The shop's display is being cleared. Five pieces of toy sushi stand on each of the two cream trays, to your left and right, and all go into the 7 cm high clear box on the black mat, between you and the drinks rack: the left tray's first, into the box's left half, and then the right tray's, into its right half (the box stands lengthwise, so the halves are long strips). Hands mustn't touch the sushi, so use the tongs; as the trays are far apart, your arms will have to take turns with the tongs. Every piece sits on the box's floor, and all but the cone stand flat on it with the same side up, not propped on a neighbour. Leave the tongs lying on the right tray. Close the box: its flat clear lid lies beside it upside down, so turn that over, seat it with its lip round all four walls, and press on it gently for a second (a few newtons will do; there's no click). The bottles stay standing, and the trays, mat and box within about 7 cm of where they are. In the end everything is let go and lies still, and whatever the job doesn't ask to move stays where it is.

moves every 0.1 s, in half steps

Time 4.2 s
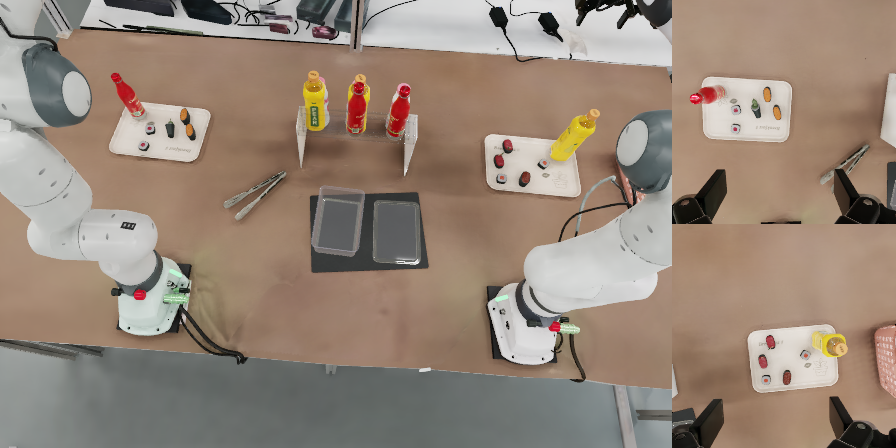C566 R658675455505600502599495484088e638629337 L384673476504600497600495496088e375630363

L512518488500488500500
L523536475501476503500
L538556460503464503500
L549566445504458506500
L542552440504464506500
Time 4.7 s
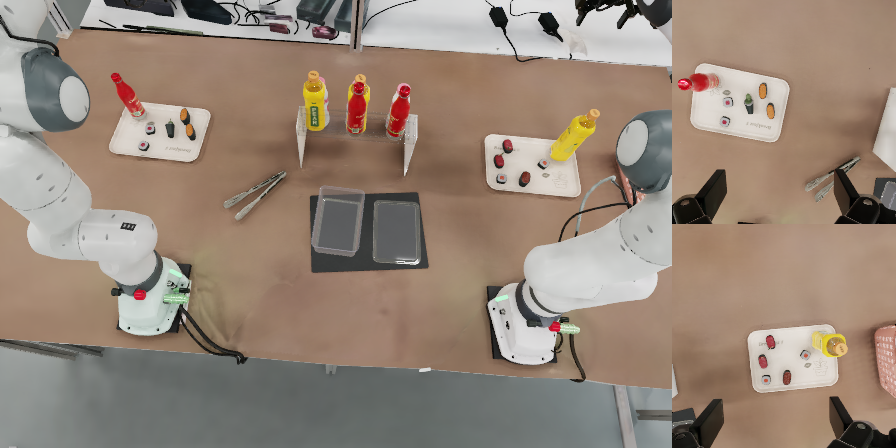C566 R658675455505600502599495484088e638629337 L389681474504600496599496512088e375629360

L537552431504462506500
L533552431506460507500
L525546441506464507500
L528552438505462509500
L531556437507460509500
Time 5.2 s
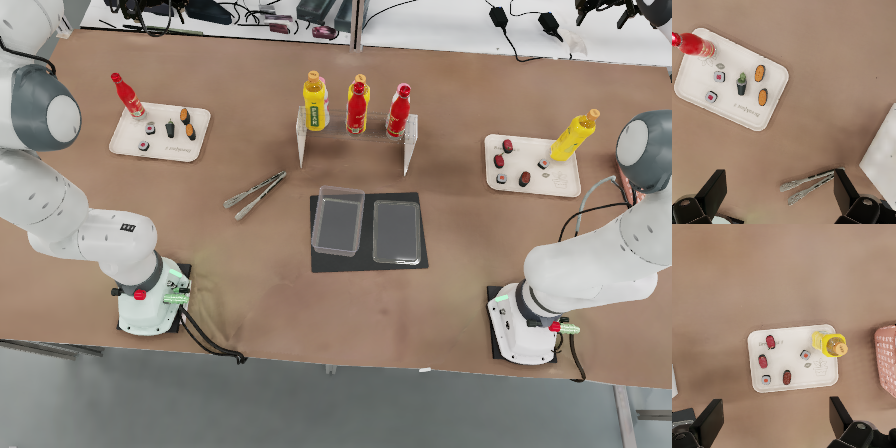C566 R658675455505600502599495484088e638629337 L397691466503600497594498535088e376627350

L526548444508464508500
L529552441508462508500
L530554439508460508500
L525544445508464508500
L527548444508462508500
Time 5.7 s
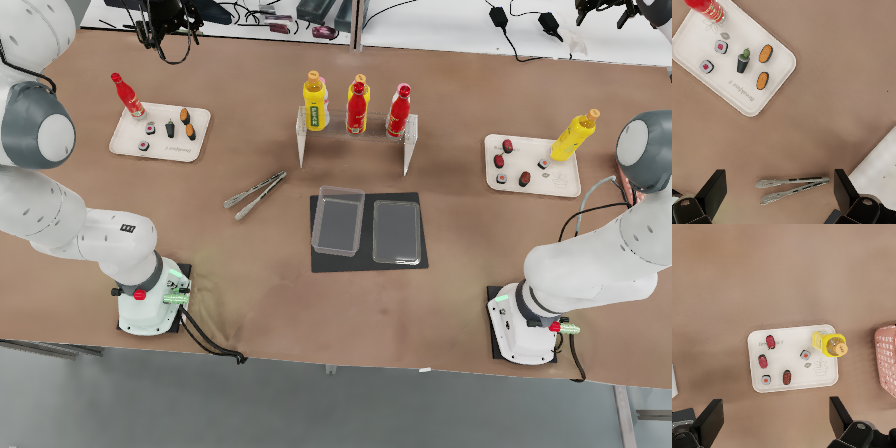C566 R658675455505600502599495484088e638629337 L404702458501600498582501557088e377626343

L530552443508460506500
L523544449507466505500
L527548444507464505500
L530552443507460505500
L528542449508464506500
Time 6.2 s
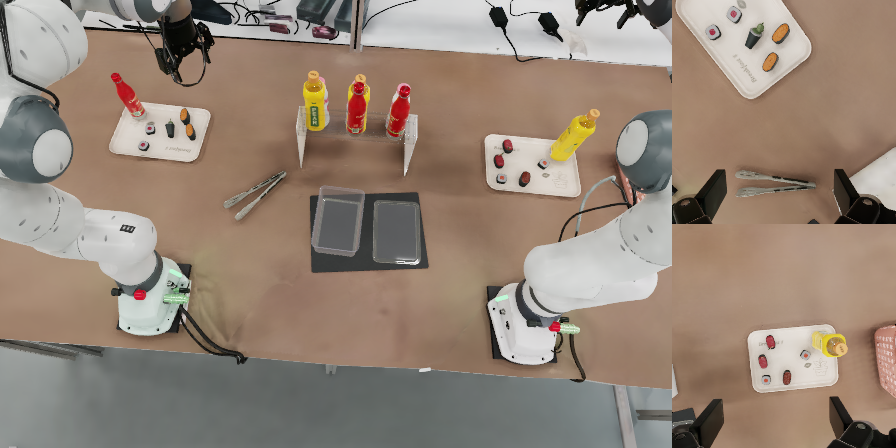C566 R658675455505600502599495484088e638629337 L410713451499600498567502574088e378625338

L531548446508462506500
L534550445509458504500
L527542451507464503500
L529546447507462503500
L532548444507460503500
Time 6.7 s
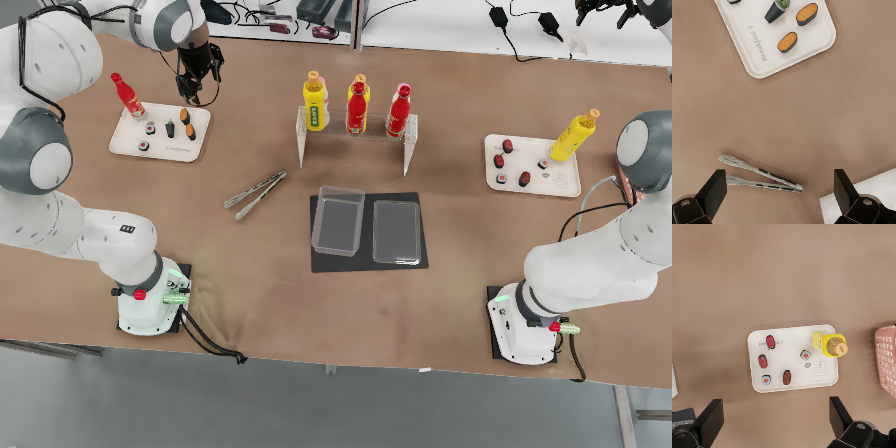C566 R658675455505600502599495484088e638629337 L416722444497600499550503587088e379625335

L529540451507464503500
L533544447507462503500
L536548445507458503500
L531540452506464500500
L532544448506462500484
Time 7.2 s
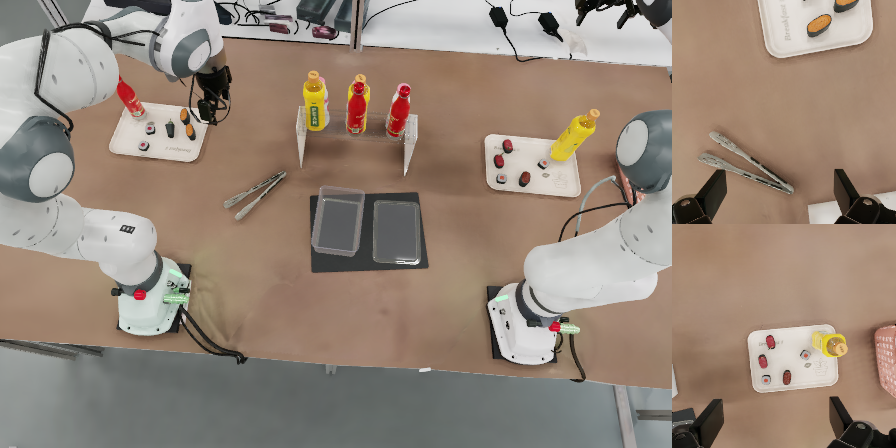C566 R658675455505600502599495484088e638629337 L424734435494600499525503597087e380625334

L535548447506458500484
L533542453504464500485
L539548449504462500500
L543552449504458500500
L540548456503462499500
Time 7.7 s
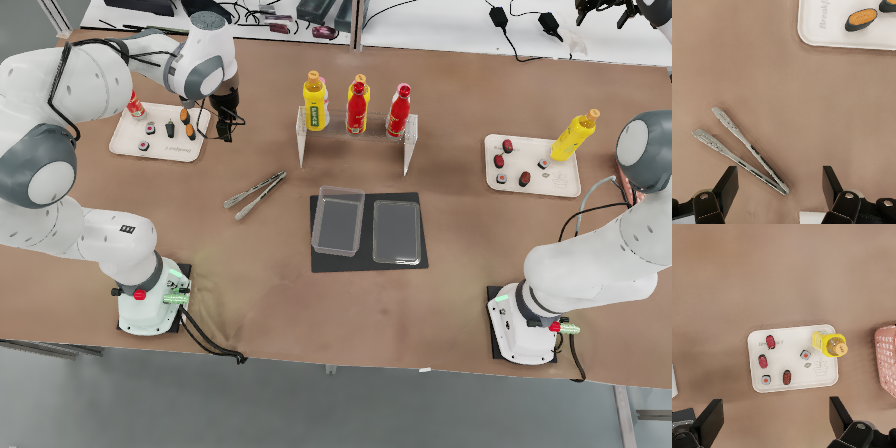C566 R658675455505600502599495484088e638629337 L429743427491600499501501600072e382625333

L543554453503460499500
L548562453501458498500
L545556460499464497500
L545564458499464497500
L547570459499462497500
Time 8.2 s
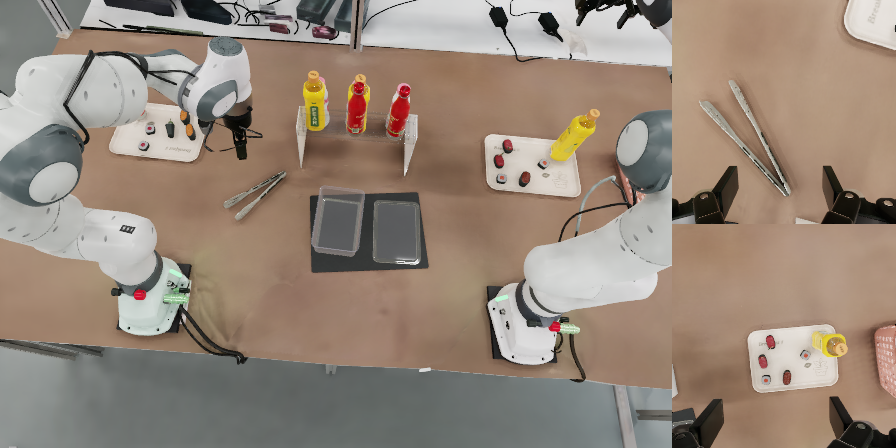C566 R658675455505600502599495484088e638629337 L436753419490600498478500598072e384626336

L544568462499464497500
L538570466500470500500
L528566475500476500500
L520560482502480501500
L516552487502484501500
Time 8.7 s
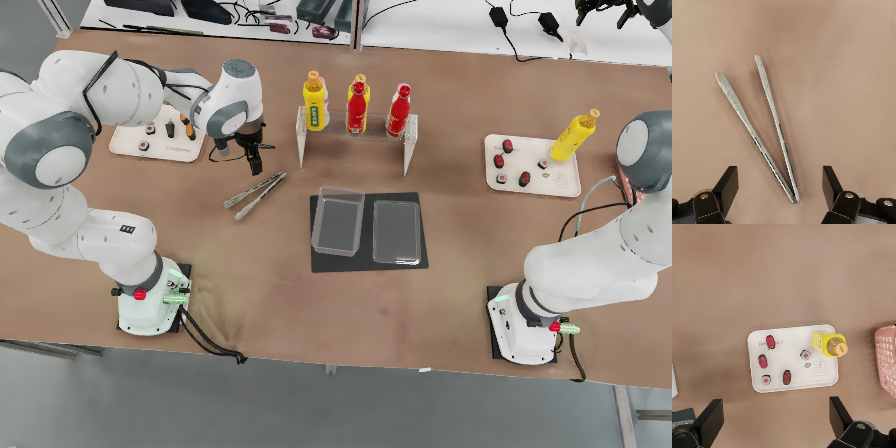C566 R658675455505600502599495484088e638629337 L442764413491599495462501592072e386627344

L512538492502490501500
L509532495502494501500
L507526499
L504524500
L505524498
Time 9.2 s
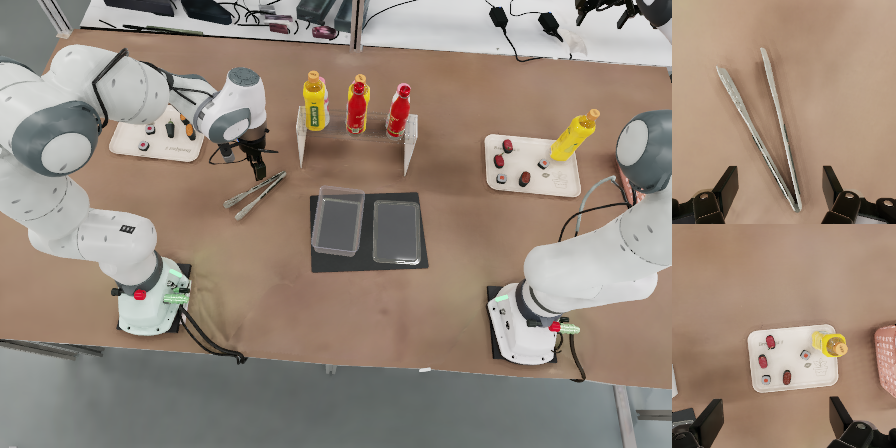C566 R658675455505600502599495484088e638629337 L443770412491599494459502591072e387628349

L505526498503498499500
L505526498
L503524499
L503516499
L502510501
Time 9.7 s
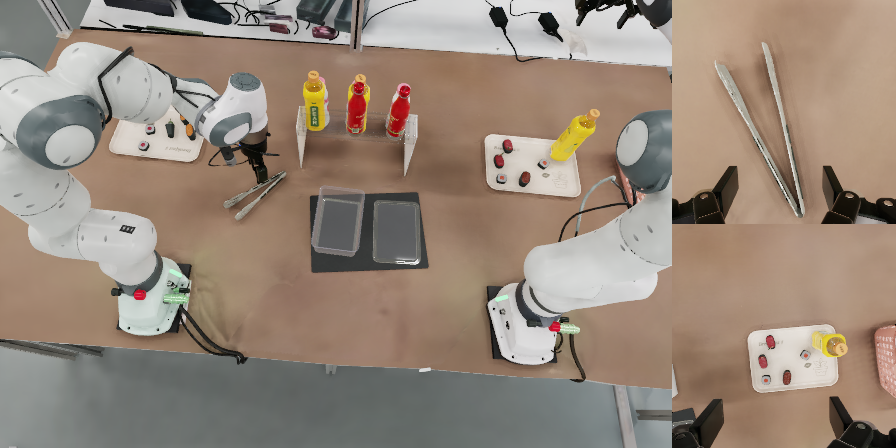C566 R658675455505600502599495484088e638629337 L443773412492599494458502591072e387628352

L499506502
L498504504
L498504504
L499504502
hold
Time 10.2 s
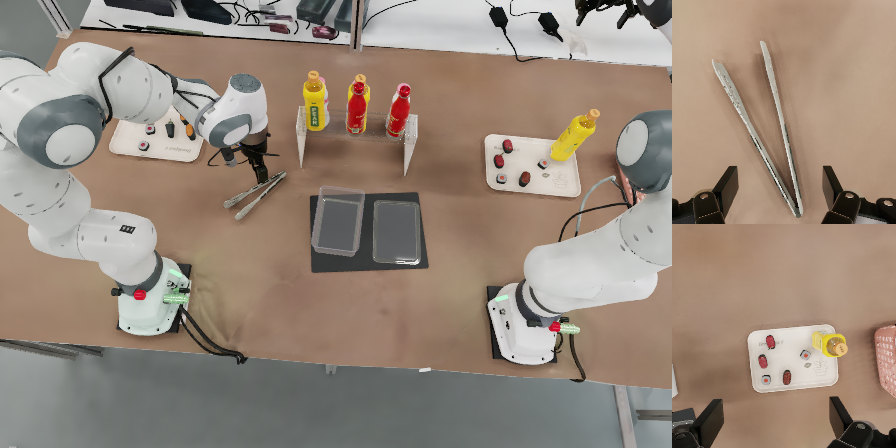C566 R658675455505600502599495484088e638629337 L443773412492600495458501591072e387628352

hold
hold
hold
hold
L500518494
L500538489501504498500
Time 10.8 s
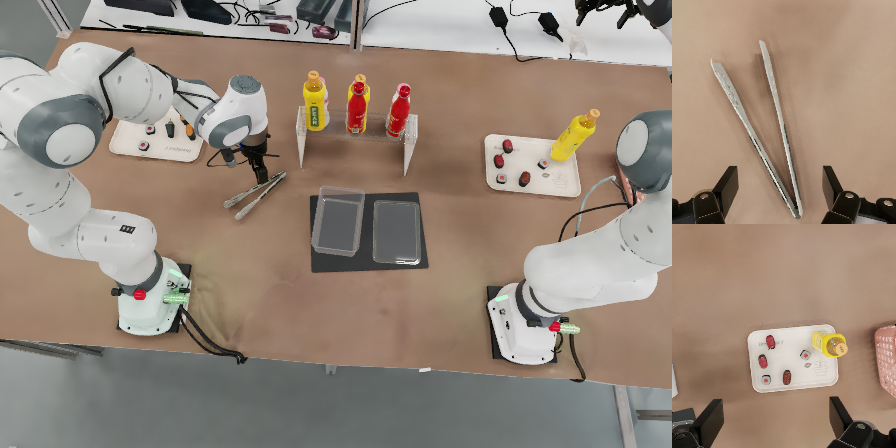C566 R658675455505600502599495484088e638629337 L443774412491600496458500591072e387629353

L502558484502506496500
L503570477500508494500
L503572482500506496500
L502566486
L503546493500502500500
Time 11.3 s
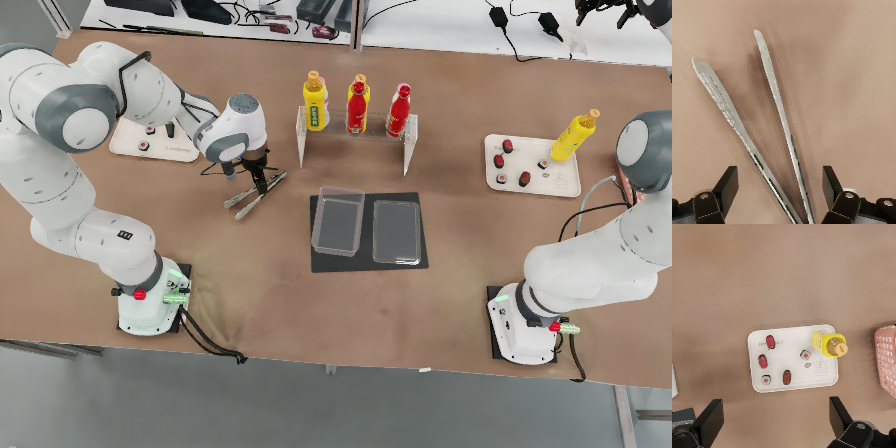C566 R658675455505600502599495484088e638629337 L443786409494600497462501593072e390631361

L504534495
L504524500
L500520504
L500516506
L500516504
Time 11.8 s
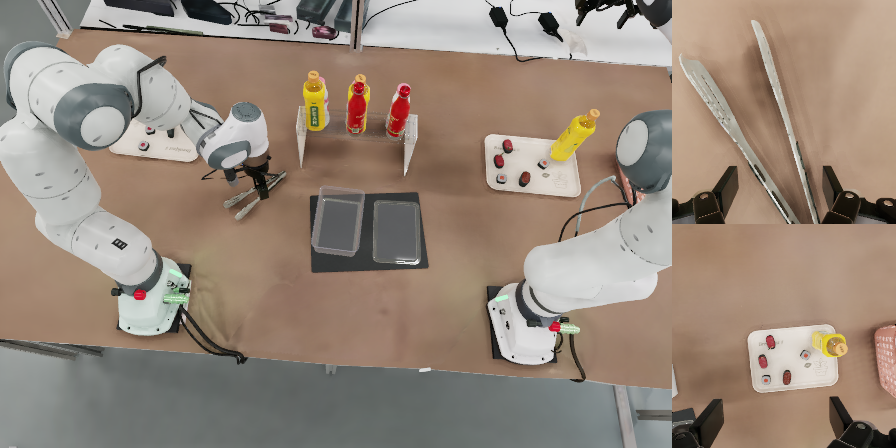C566 R658675455505600502599495484088e638629337 L443792408494600497464500593072e394633364

L502516505
L502518505
L502518505e530510500
L504516506e532508496
L507510505
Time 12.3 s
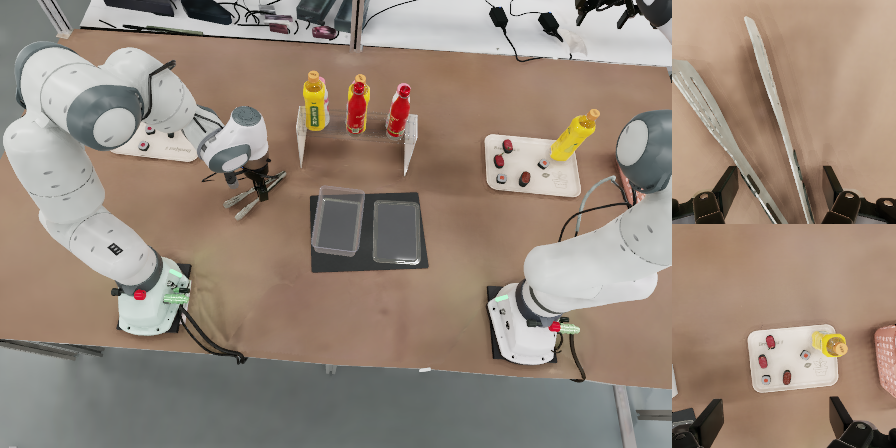C566 R658675455505600502599495484088e638629337 L442795409493600498463499593072e397635365

L510504502
L509498504
L506496507
L506496507
L503498503
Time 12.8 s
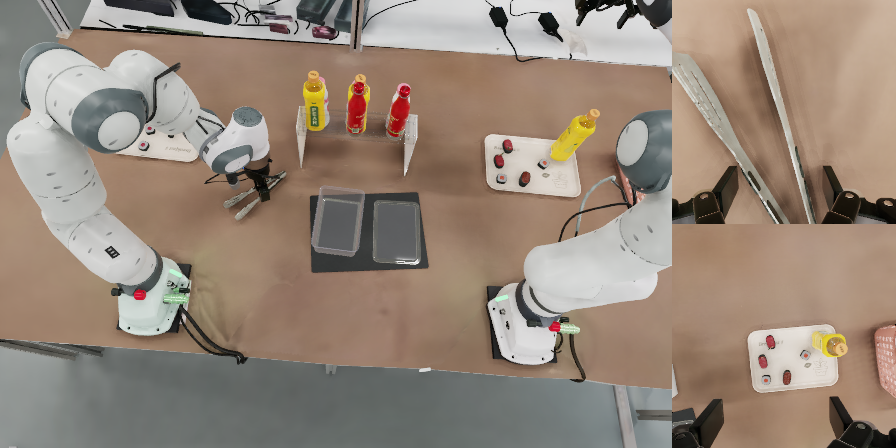C566 R658675455505600502599495484088e638629337 L443795409494600498462500593072e399635364

hold
hold
hold
hold
L498500499499500502460
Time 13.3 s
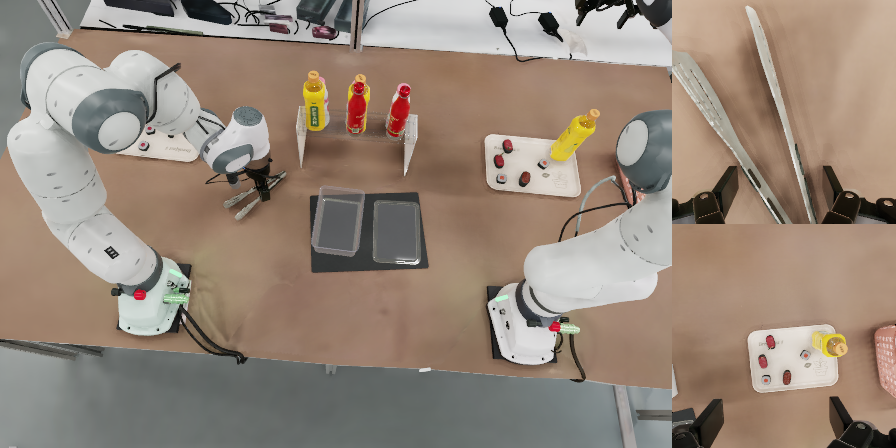C566 R658675455505600502599495484088e638629337 L444795409494600498463500593071e399635364

L498500499499500502460
L498500499499500502460
L498500499500500500460
L498500499500500500460
L498500499500500500470
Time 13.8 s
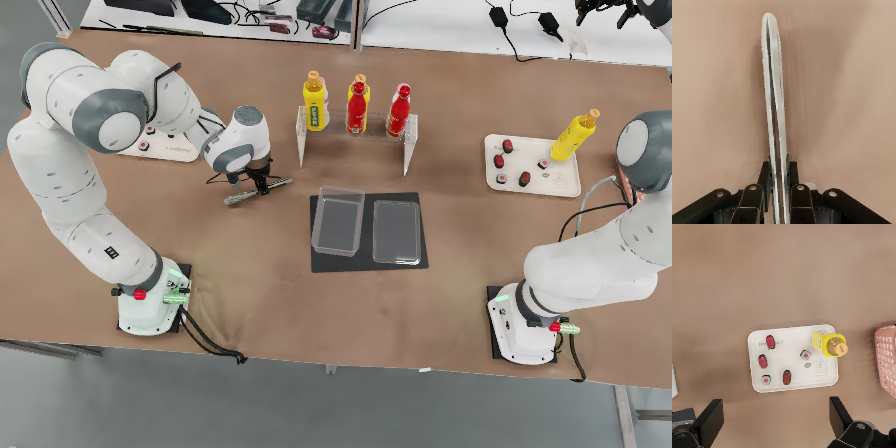C566 R658675455505600502599495484088e638629337 L444795409494600498463500593017e399635364

L498500499500500500483
L498500499500500500483
L498500499500500500483
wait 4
L497476501500504500490
L494452504500508500490
L489448515500524500490
L485446526501538498490
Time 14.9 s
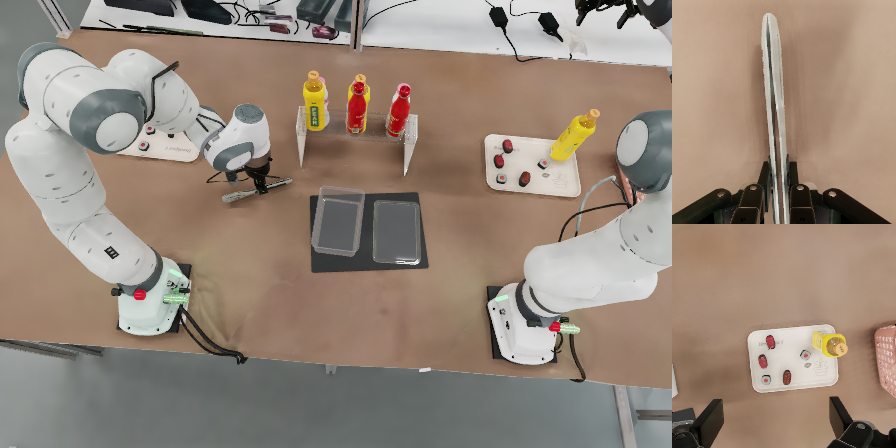C566 R658675455505600502599495484088e638629337 L443793410493600497470501595017e398635363

L479452535501548498490
L477464536501552498490
L477472536501554498490
L478476536503556499490
L480476537503558499490
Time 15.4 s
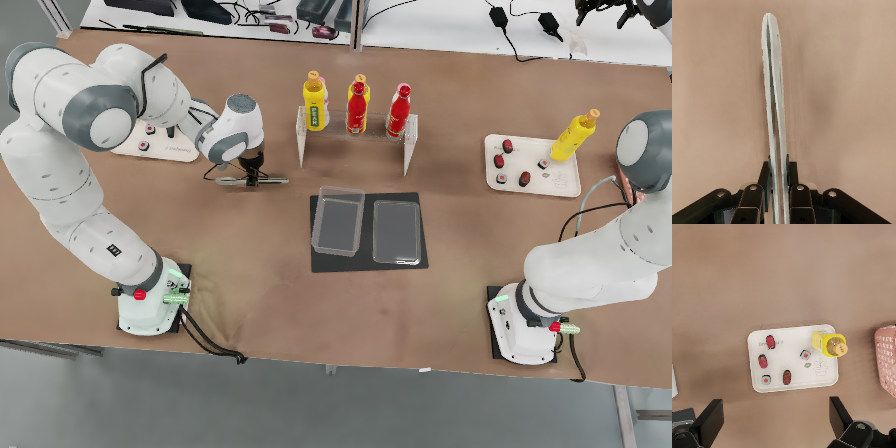C566 R658675455505600502599495484088e638629337 L439791415493600498499502600017e395634363

L481478540504558500490
L481478540504558500490
L481480542504558500490
L482482542505558498490
L482482542505558498490
